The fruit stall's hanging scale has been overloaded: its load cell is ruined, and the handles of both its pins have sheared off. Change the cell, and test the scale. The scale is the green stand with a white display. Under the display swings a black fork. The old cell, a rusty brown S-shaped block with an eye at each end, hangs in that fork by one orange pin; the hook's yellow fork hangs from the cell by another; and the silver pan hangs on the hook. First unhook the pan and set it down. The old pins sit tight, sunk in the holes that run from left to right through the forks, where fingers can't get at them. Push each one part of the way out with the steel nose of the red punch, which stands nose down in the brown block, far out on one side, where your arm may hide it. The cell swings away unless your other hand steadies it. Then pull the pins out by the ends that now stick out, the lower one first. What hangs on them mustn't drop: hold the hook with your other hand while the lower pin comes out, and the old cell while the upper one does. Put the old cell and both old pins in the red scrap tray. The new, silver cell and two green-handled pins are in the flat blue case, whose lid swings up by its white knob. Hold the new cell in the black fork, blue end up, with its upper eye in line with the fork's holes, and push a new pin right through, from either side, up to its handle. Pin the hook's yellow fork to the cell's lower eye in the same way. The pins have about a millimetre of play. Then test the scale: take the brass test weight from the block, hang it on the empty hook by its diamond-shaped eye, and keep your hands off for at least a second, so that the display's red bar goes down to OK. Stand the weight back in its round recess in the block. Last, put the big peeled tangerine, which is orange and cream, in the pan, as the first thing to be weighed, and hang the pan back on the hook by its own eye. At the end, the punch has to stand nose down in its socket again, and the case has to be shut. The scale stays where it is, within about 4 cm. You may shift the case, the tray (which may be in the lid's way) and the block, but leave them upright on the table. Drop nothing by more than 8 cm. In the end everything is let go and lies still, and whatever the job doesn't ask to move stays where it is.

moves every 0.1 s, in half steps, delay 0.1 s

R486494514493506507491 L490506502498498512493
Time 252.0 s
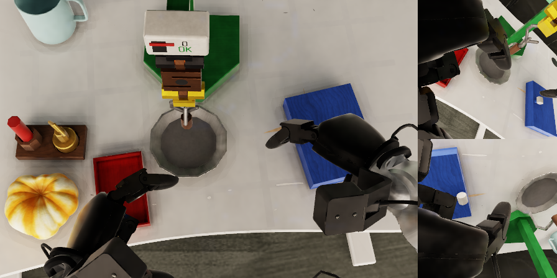C569 R529671298453586479439486578100e574644249 L487661281583556507500513401098e461644214

R469488528488510514491 L481512503499494522493
R453482543479516521483 L471518508497492536487
R446480546474520524487 L466520509498490540490
R465488531479514517491 L475514506498492528493
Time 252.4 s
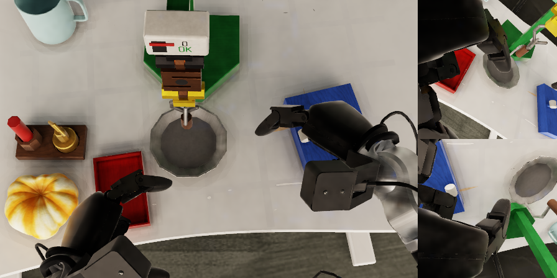C569 R521667306443578477447486584086e569646253 L483664282573568508501511401088e460643214

R465490531479514517487 L475514506500492528489
R458486538479516521489 L469516505499492534490
R463486531483512518492 L475514504498494528492
R465488533481514517487 L473514506499492530488
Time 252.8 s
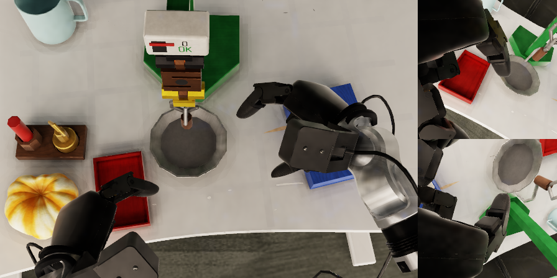C569 R514665311432569473456490589074e562647259 L479667282560580510504510401078e459642214

R459482542479516521489 L471516508499492534490
R464484535483512518492 L475512506500494528493
R464486535481514517486 L472512508499492530489
R455482542481516521488 L469514507499490534490
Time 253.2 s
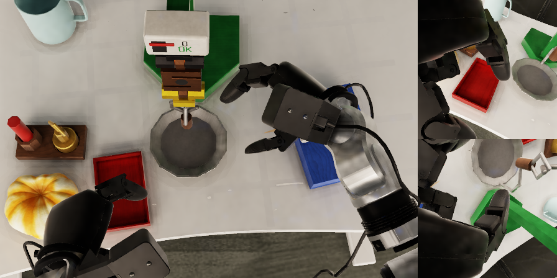C569 R509663317424559473464496593061e555646265 L475669283547588511506509401067e458642215

R438492533483514520481 L462518508498490542484
R439512513488510512487 L462520508498490542488
R458516500493504505492 L471512508499492530493
R476506498 L471518508499492530488
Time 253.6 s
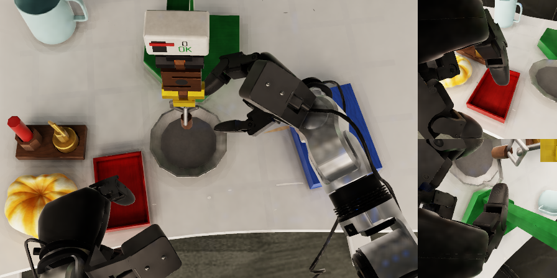C569 R499663321416549475472502596044e549645268 L470672284526596511508510401052e458643216

R488496500 L469524507499490532490
R490492498504496501500 L473522506498492528492
R490490498504496501500 L483522504499494518487
R490490498504496501500 L489522504500498510488
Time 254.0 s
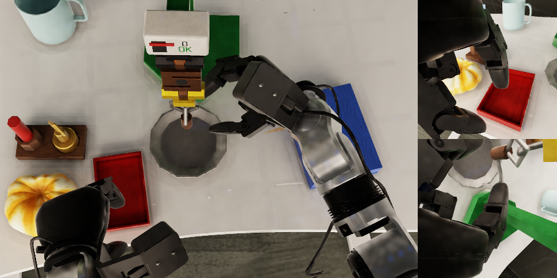C569 R499664321417549475473503596044e548645268 L467676285512599511510510401040e458643217

R490490498504496501500 L493522505501498506491
R492492499 L495520503
R494494499 L495518503
R496496499 L495516503501500506500
